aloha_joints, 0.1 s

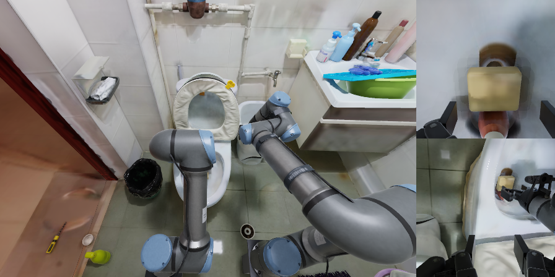R joints -73 -90 -107 -62 104 194, 521 -139 638, 10 29 -95, -8 95 29, 44. L joints -90 -133 -110 -35 88 -184, 529 89 243, -14 -4 -99, -7 100 -3, 87. Camera -65 45 1371, 62 1 -79, 3 -100 1
[-1.563, -2.324, -1.924, -0.609, 1.530, -3.214, 0.99, -1.266, -1.574, -1.868, -1.085, 1.823, 3.382, 0.51]

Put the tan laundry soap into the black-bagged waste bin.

[-1.566, -2.349, -1.916, -0.592, 1.528, -3.217, 1.00, -1.266, -1.574, -1.868, -1.085, 1.823, 3.382, 0.51]
